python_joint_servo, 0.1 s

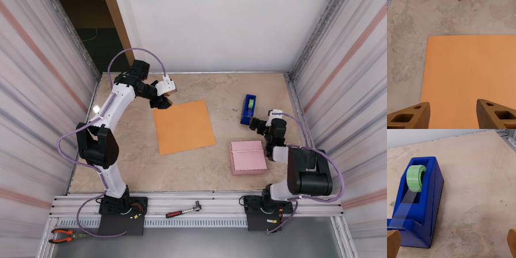R joints -5 84 21 37 0 7, 374 -337 88, 89 -8 -44, -14 -98 -11, 93. L joints -13 105 98 -54 32 56, 412 116 211, 26 -60 -76, -96 -25 -14, 39. Camera -158 -5 952, 49 1 -87, 0 -100 -2
right.servo_j([-0.085, 1.465, 0.369, 0.643, 0.006, 0.127])
right.gripper.move(0.093)
left.servo_j([-0.227, 1.838, 1.707, -0.939, 0.558, 0.974])
left.gripper.move(0.039)

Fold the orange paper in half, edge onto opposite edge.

left.servo_j([-0.150, 1.646, 1.488, -0.911, 0.556, 1.093])
left.gripper.move(0.040)
